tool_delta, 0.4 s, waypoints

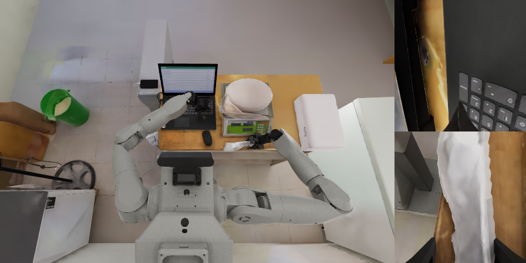R 340 1239 302, -65 75 -10, -15 -1 99, 48. L 82 1198 537, 61 80 -1, -79 61 1, 0. Camera 1338, 0 95 30, 100 0 0

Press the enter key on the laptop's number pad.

R498500499500500501503 L501502501499500499500
